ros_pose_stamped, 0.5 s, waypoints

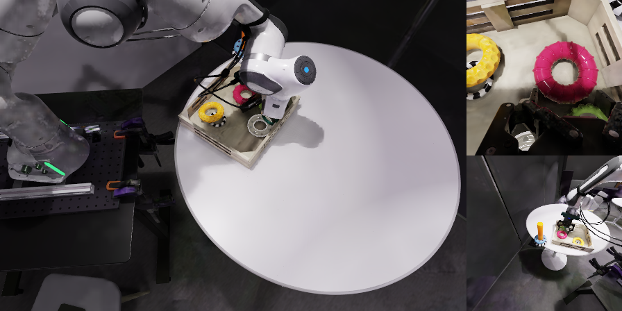R 587 180 11, -27 43 -86, 83 56 2, 88. Camera 469 -437 826, 4 45 -89, 100 -8 0
pose: {position: {x: 0.5871, y: 0.1796, z: 0.0109}, orientation: {x: -0.452, y: -0.853, z: -0.130, w: 0.227}}
gripper: {position: 0.0880}

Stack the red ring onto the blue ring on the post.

pose: {position: {x: 0.5777, y: 0.1915, z: 0.0103}, orientation: {x: -0.452, y: -0.852, z: -0.130, w: 0.230}}
gripper: {position: 0.0882}
